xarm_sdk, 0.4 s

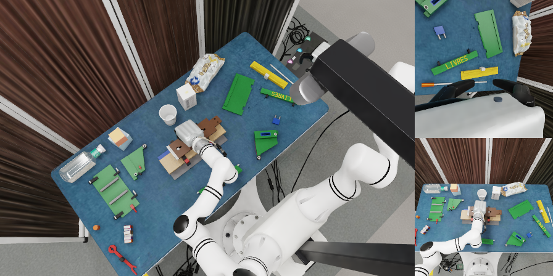R 377 -464 278, 44 28 -86, 86 16 49, 28, tips -10 75 129, -8 125 135, -15 88 81, -33 87 76, -52 92 73. L 477 -6 100, -1 -17 -99, 100 -2 0, 71, tips -7 55 139, -7 143 147, 6 89 89, 23 90 84, 42 97 82. Camera 139 207 1201, 26 -21 -94, -64 -77 0
right.set_servo_cartesian([377.1, -464.3, 277.8, 150.3, -9.9, 105.9])
right.set_gripper_position(229)
right.move_thumb(-9.5, 74.8, 129.0)
right.move_index(-8.5, 125.4, 134.9)
right.move_middle(-15.0, 88.0, 80.7)
right.move_ring(-32.9, 87.4, 75.9)
right.move_little(-51.9, 92.2, 72.7)
left.set_servo_cartesian([476.8, -5.9, 100.1, -179.9, 9.8, 88.6])
left.set_gripper_position(584)
left.move_thumb(-7.5, 55.1, 139.2)
left.move_index(-7.2, 142.8, 147.4)
left.move_middle(5.6, 89.0, 88.8)
left.move_ring(23.4, 90.3, 84.2)
left.move_little(41.9, 97.1, 81.7)

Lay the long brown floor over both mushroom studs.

right.set_servo_cartesian([377.0, -464.4, 277.8, 150.3, -9.9, 106.0])
right.set_gripper_position(268)
right.move_thumb(-9.5, 75.1, 128.9)
right.move_index(-8.5, 125.3, 134.9)
left.set_servo_cartesian([475.8, -5.7, 92.6, -179.8, 10.0, 88.7])
left.set_gripper_position(199)
left.move_thumb(-7.5, 54.5, 139.2)
